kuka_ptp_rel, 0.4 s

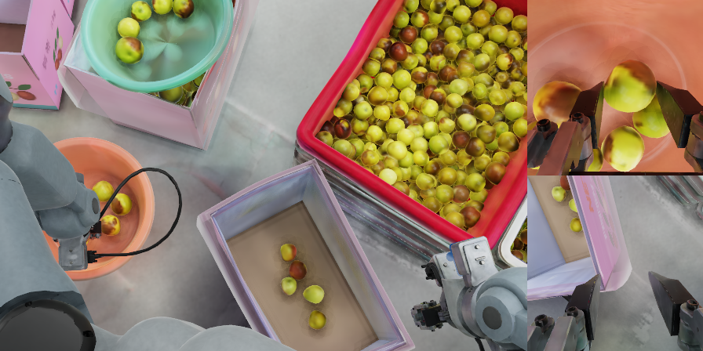R joints 63 41 -128 132 121 -34 21, 254 -186 324, -3 13 -99, 64 -76 -13, 43. L joints 167 36 -45 -96 25 14 19, 139 447 43, -7 16 -99, -50 85 17, 41. Camera 105 27 1444, 21 10 -97, 42 -91 0

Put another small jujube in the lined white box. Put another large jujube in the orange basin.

R: GRIP(44.2)
L: PTP_REL {A1 -0.18, A2 3.50, A3 2.80, A4 0.79, A5 -3.85, A6 1.05, A7 -2.61}
L: GRIP(53.5)
